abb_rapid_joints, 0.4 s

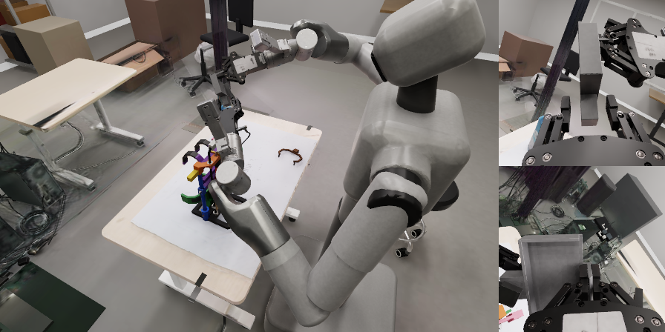R joints 88 53 -69 -121 56 43 -3, 498 -19 499, 76 60 -23, 58 -48 66, 4. L joints -15 25 16 -116 -65 27 -18, 460 21 439, 54 -80 26, -81 -41 41, 37. Camera 95 614 844, 32 -65 -69, -90 -44 0
T_ROB_R: MoveAbsJ [87.7,52.5,-69.4,-120.5,56.0,42.9,-3.2], vmax, fine, tool0;
T_ROB_R: g_MoveTo 3.9;
T_ROB_L: MoveAbsJ [-14.7,24.8,15.8,-116.3,-65.4,27.0,-17.7], vmax, fine, tool0;
T_ROB_L: g_MoveTo 37.2;

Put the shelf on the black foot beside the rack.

T_ROB_R: g_MoveTo 0.0;
T_ROB_L: MoveAbsJ [-16.1,23.7,16.9,-115.4,-64.8,27.1,-17.0], vmax, fine, tool0;
T_ROB_L: g_MoveTo 0.0;
